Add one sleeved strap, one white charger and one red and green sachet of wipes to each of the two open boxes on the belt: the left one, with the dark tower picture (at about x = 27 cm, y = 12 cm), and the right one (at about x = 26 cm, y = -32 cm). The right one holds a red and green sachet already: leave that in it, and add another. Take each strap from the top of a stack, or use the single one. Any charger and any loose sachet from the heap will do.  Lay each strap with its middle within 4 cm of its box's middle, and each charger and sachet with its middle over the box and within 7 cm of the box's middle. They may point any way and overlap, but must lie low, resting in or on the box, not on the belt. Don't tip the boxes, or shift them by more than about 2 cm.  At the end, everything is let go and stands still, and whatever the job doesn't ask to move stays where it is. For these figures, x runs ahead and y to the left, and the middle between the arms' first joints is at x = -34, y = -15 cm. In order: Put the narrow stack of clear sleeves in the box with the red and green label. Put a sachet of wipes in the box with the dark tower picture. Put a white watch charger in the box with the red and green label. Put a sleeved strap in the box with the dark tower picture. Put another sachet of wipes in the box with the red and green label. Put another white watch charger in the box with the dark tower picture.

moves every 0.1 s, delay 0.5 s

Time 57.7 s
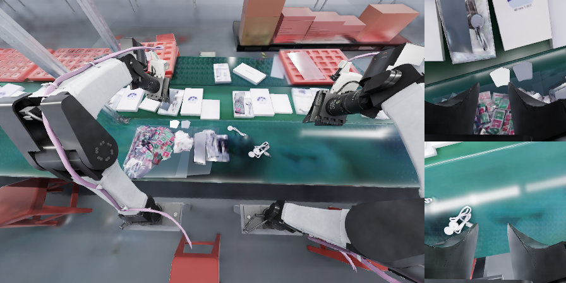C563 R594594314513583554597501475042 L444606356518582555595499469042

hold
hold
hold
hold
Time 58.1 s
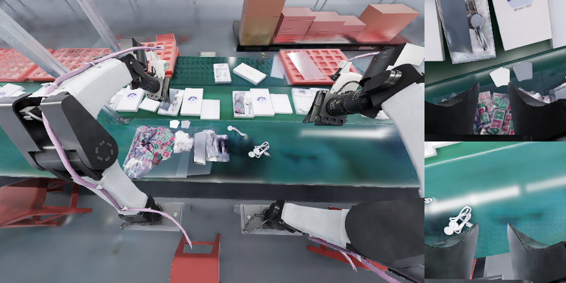C563 R594594314513583554597501475042 L444606356518582555595499469042

done
